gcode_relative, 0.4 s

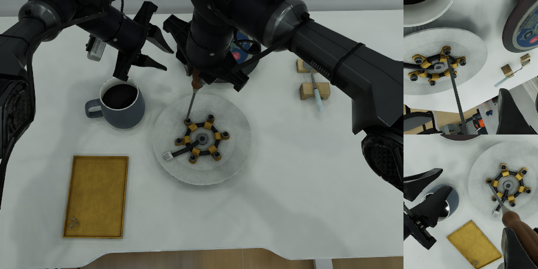R 377 7 270, 12 10 -99, -67 -72 -16, 21. L 477 72 170, 0 -63 -78, 84 -42 34, 29. Camera 8 34 863, 41 -4 -91, -5 -100 2

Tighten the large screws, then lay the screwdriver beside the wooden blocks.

T1 G91 G1 X2.2 Y-2.1 Z0.4 A-7.8 B-1.3 C46.7 S9.6
T2 G91 G1 X0.0 Y0.0 Z0.0 A0.0 B0.0 C0.0 S29.9
